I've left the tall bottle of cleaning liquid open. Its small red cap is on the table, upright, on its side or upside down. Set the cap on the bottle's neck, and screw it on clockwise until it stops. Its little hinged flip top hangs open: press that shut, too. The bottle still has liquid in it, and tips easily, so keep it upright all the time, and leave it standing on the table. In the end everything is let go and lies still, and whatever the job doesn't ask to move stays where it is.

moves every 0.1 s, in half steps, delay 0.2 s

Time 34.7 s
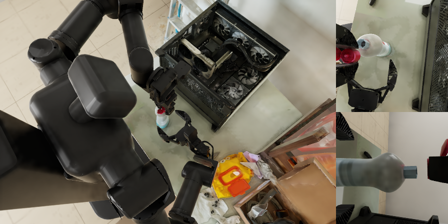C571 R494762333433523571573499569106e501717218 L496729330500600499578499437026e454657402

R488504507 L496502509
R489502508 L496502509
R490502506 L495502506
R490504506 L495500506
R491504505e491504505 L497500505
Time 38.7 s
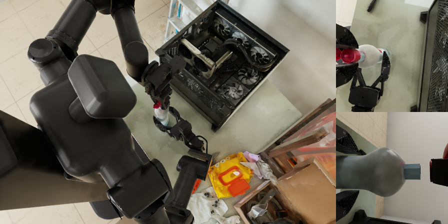C571 R488764339433521571572499569066e498719223 L493730335501600499577499437026e447657406

L499510497
L499510497
L501512498
L498512499
L500510500
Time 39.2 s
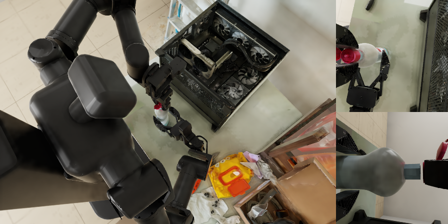C571 R488764339433521571572499569066e498719223 L493733335501600499577499437026e448658406

L501512498
L500510500
L500510500
L501512498
L500510500
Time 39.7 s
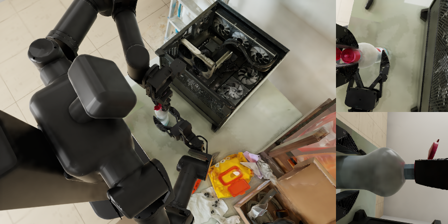C571 R488764339433521571572499569066e498719223 L493735335501600499577499437026e448658406

L500504500
Le505494498
hold
hold
hold
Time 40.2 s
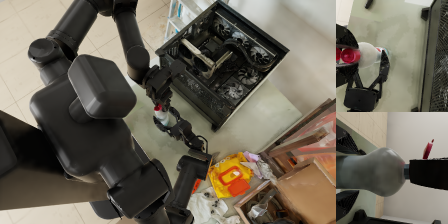C571 R488764339433521571572499569066e498719223 L493736335501600499577499437026e448658406

hold
L500502500502510501490
L500504500500520500490
L500506500500534500490
L500508500500546500490
L502508501500560500490
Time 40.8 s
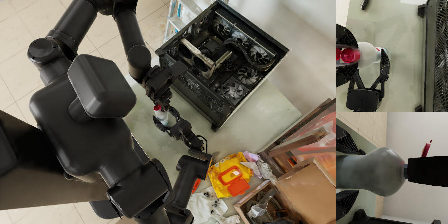C571 R488764339433521571572499569066e498719223 L493736335500600500567500426026e449656406

L500506500500566500490
L499506502500568500490e523456489
L499504502500570500490e530452483
L499502502502570501490
L499502502502568501490
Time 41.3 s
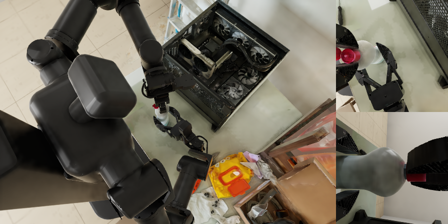C571 R489764339433521571572499569066e498719223 L493737335501600500512499401026e452650404

L500502500499568502490
L500504500499570502490
L501504498500554500490
L501504498500536500490e521494483
L499504497500530500490e518496486
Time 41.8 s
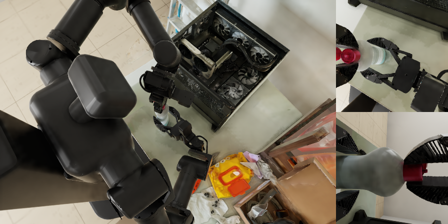C571 R488764339433521571572499569066e498719223 L493738335501600500454500411026e460645399

L499502497500530500490
L499500497499532502490
L499502497499532502490
L497502496500530500490
L497502496500530500490
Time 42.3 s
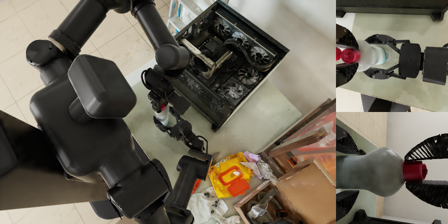C571 R489764339433521571572499569066e498719223 L493738335501600500430500428026e464646396

L497502496499532502490e512502488
L498502495499532502490e511496490
L497500496500532500490
L497500496500532500490
L498502495500532500490e504518497
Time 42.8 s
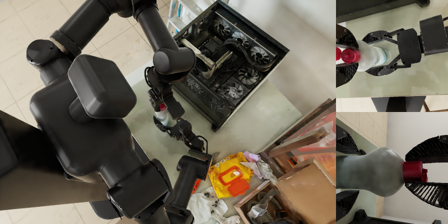C571 R489764339433521571572499569065e498719223 L493738335500600500413500451026e466648394

L496504494500532500490e500500500
L495502496500532500490
L495498496500532500490
L494498495498532499490e489436506
L500500500500500500490
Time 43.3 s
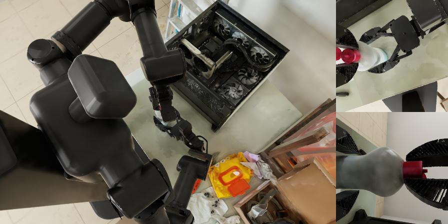C571 R489764339433521571572499569065e498719223 L493738335500600501403500477026e466650393

L500500500500500500490
L502500496497506501490
L498498499
hold
hold
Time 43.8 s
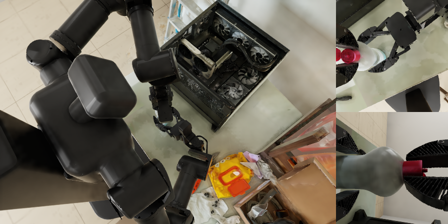C571 R488764339433521571572499569066e498719223 L494738335501600500402501482026e465645394

hold
L498500499500500500514
L498500499500500500513
L498500499500500500511
hold
hold
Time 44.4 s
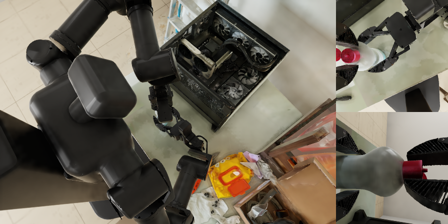C571 R488764339433521571572499569066e498719223 L493737335501600499402501483036e465645394

hold
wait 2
L500484504502506501500
L500468509502510501500
L502458514503512499500e480414500
L499460515502512501500e474410499
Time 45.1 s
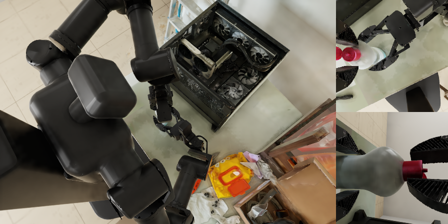C571 R488764339433521571572499569066e498719223 L493735335500600500401500486038e464641394

L503474517503508499500
L502492510
hold
hold
hold
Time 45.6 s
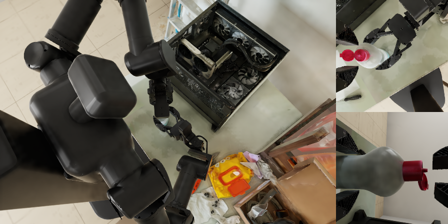C571 R488764339433521571572499569066e498719223 L493729337500600500400500492038e460630395

hold
L499500515500498500462
L499500526499498502462
L498500532499500502473
L497500534500500500492
L493502543
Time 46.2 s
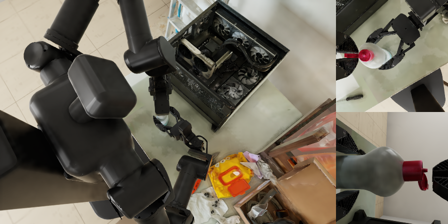C571 R488764339433521571572499569066e498719223 L493729341499600500400499492000e457629397

L491504551
L493520539
L495536520
L496542500
L496540494
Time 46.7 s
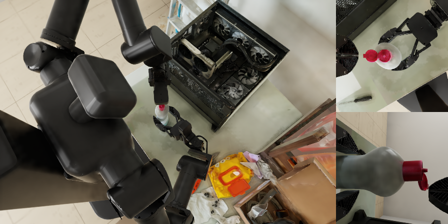C571 R488764339433521571572499569066e498719223 L492733350500600500400500492000e450628401

L499512488
L500484487
L507466486
L507458486
L506464478
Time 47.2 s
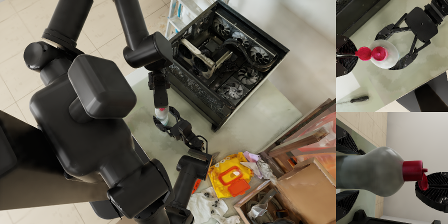C571 R488764339433521571572499569066e498719223 L492734347499600500400499491000e453630400

L506470474
L507484466
L510494460
L507504457e539498470
L506508459e537498469
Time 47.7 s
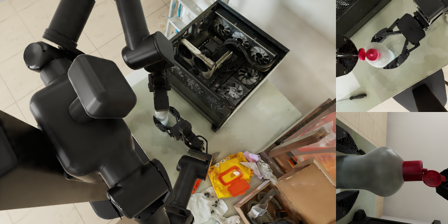C571 R488764339433521571572499569066e498719223 L492728340499600500400499491000e457628397

L507508475
L504510486
L501512494
L499512497
L500508500e503492495
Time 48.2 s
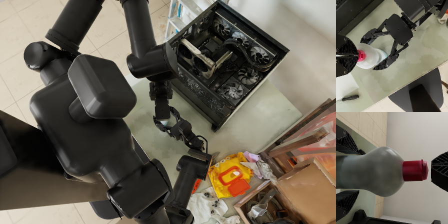C571 R488764339433521571572499569066e498719223 L493731334500600500400500492000e463628392

L499506502e501488494
L501488503
L498470504
L500454513
L501448522
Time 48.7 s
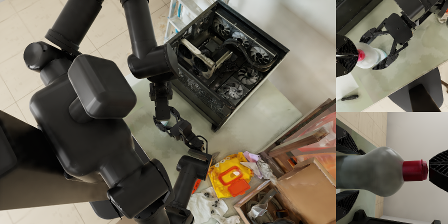C571 R488764339433521571572499569066e498719223 L493729335499600500400499491000e462626392

L504468515
L505488504
hold
hold
R500500500500500500540 L500500500500500500540
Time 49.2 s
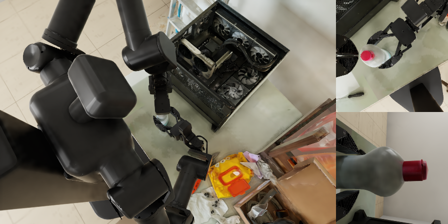C571 R488764339433521571572499569066e498719223 L493722338499600500400499491000e457621393

R500500500500500500540 L500500500500500500540
R500500500500500500536 L500500500500500500540
R500498500500500500519 L500500500500500500540
R500498500500500500506 L500500500500500500540
L500500500500500500540
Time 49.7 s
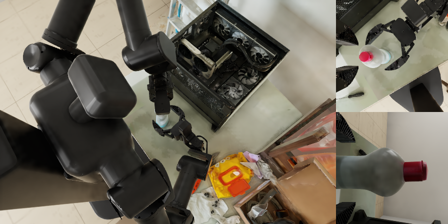C571 R488764339433521571572499569105e498719223 L493722338499600500400499491048e457621393

L500500500500500500540
L500500500500500500530
L500500500500500500518
L500500500500500500507
hold
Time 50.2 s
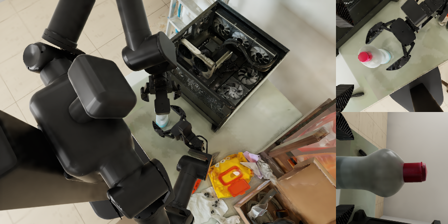C571 R488764339433521571572499569106e498719223 L493722338499600500400499491104e457621393

hold
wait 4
R506494492 L499494506
R513486486 L500490513
R517482482 L500488518
R515482483 L499488517
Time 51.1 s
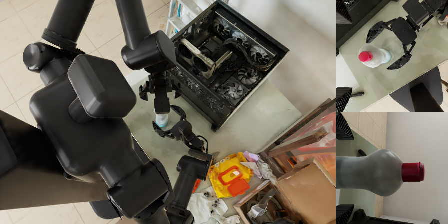C571 R490763338433521571572499569106e499719221 L493721339499600500400499492105e456620394

R515484483 L499488517
R514482484 L500488520
R515482483 L500488520
R515482483 L498488519
R515484483 L498488519
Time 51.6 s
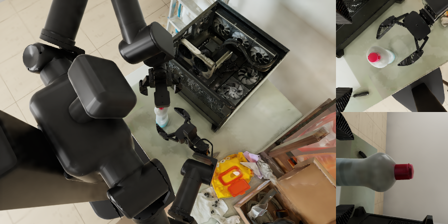C571 R494758334433521571572499569106e501716217 L493718343499600500400499492105e450618396

R515482483 L500488518
R510488487 L500492513
R510488487 L499492513
R510486487 L498492514
R513486486 L499490515
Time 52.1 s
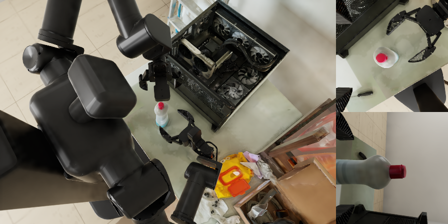C571 R497754330433521571572499569106e502714213 L493715347499600500400499492105e446616398

R510488487 L499492513
R510488487 L499492513
R510488489 L499492511
R509490491 L499494511
R506492492 L500494509
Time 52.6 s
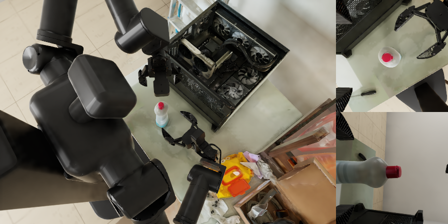C571 R500751327433521571572499569106e504712211 L493713350499600500400499492105e442615399

R506494492 L500496509
R504496495 L499498506
R504494495 L499498506
R503494495 L499496506
R505494494 L499496506
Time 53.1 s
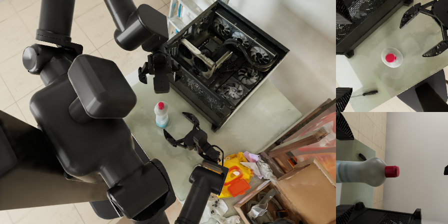C571 R502749325433521571572499569106e504711209 L493712352500600500400500492105e440614400

R503494495 L500496504
R504496495e494502499 L500496504
R503496495e494502499 L500498504
R504496497 L499498506
R504494497 L499498506
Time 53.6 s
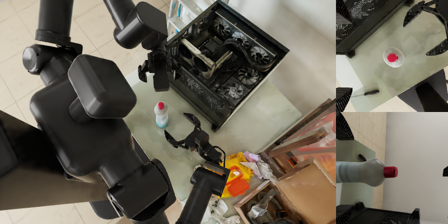C571 R503748324433521571572499569106e504710208 L493711353500600500400500492105e438614400

R504494495 L500496504
R503496495 L500496504
R503496495 L500496504
R503496495 L499498506
R504496495 L499498506
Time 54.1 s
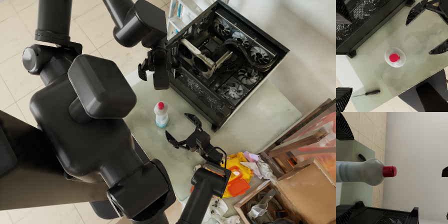C571 R504747323433521571572499569106e504710208 L493710354499600500400499492105e437613400

R502496496
hold
hold
hold
hold
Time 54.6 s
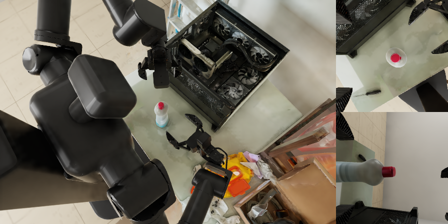C571 R504746322433521571572499569106e505709207 L492710355500600500400500491105e436613401

hold
hold
hold
hold
hold
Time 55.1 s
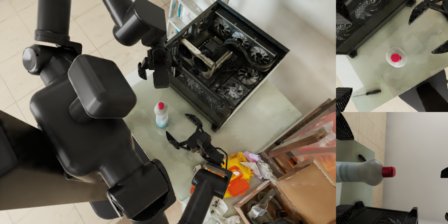C571 R504746322433521571572499569106e505709207 L492710355500600500400500491105e436613401

hold
hold
hold
hold
hold
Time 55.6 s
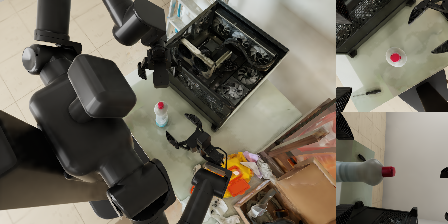C571 R504746322433521571572499569106e505709207 L492710355499600500400499491105e436613401

done
